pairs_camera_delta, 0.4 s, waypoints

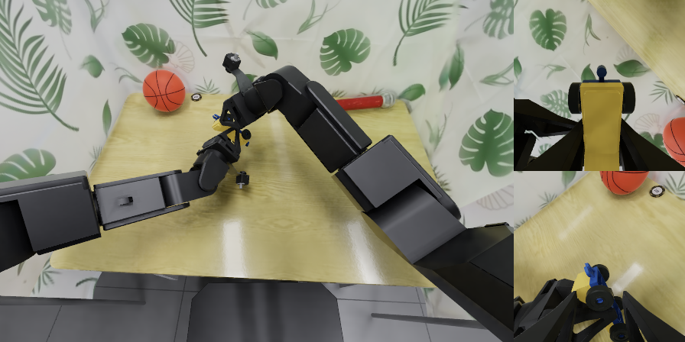R -65 -131 552, -66 18 73, 56 -53 64, 46. L -64 -101 588, 36 -77 53, -66 19 73, 30. Base. Camera 579, 0 -51 -86

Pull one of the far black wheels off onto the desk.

R: position x=+0 y=+0 z=+0 rotation rx=+0.1 ry=-0.1 rz=-0.1 grip=-45 | L: position x=+0 y=+0 z=+0 grip=-30 | base forward=+0 left=+0 turn_left=+0.0
